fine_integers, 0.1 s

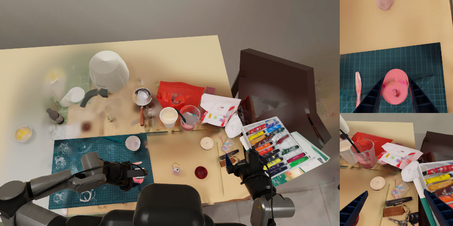R 345 -309 176, 80 23 -56, 27 -96 0, 101. L 243 127 40, 7 -50 -86, -99 -13 0, 42. Camera 66 -34 1246, 39 2 -92, 5 -100 0
34479,-30943,17642,-26346,-3639,-14076,10100,24322,12743,3959,20517,-18101,5614,4187

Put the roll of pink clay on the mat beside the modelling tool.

34479,-30943,17642,-26346,-3639,-14076,10100,24225,13246,2973,20630,-17989,5488,3442
